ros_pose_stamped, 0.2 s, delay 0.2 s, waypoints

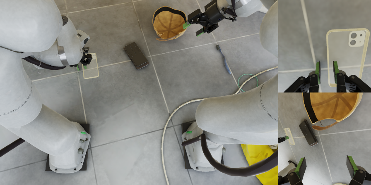R 470 -253 183, -1 57 -82, -1 -82 -57, 87. L 364 285 18, 0 0 -100, 18 -98 0, 30. Camera -118 23 920, 35 -4 -94, -1 -100 4
right_pose: {position: {x: 0.4696, y: -0.2531, z: 0.1826}, orientation: {x: -0.954, y: 0.002, z: 0.004, w: 0.299}}
right_gripper: {position: 0.0873}
left_pose: {position: {x: 0.3636, y: 0.2847, z: 0.0177}, orientation: {x: -0.996, y: -0.090, z: -0.001, w: 0.002}}
left_gripper: {position: 0.0300}

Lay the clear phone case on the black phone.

right_pose: {position: {x: 0.4697, y: -0.2532, z: 0.1822}, orientation: {x: -0.955, y: 0.004, z: 0.000, w: 0.297}}
right_gripper: {position: 0.0876}
left_pose: {position: {x: 0.3677, y: 0.2846, z: 0.0169}, orientation: {x: -0.996, y: -0.089, z: -0.001, w: 0.003}}
left_gripper: {position: 0.0298}
